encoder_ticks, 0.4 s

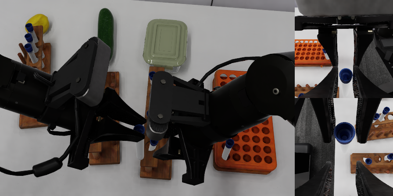R joints 32 86 -72 28 65 -60, 203 -31 259, -2 52 -85, 100 1 -2, 24. L joints -30 78 -61 -58 58 85, 204 11 302, 0 -83 -55, -100 0 1, 15. Camera 11 -25 739, 49 5 -87, 9 -100 0
2412,3022,1230,2368,2788,1361,24,1702,2930,1354,1384,2705,3010,15

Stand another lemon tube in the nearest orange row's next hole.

2455,3059,1191,2355,2770,1404,25,1702,2930,1354,1384,2705,3010,0
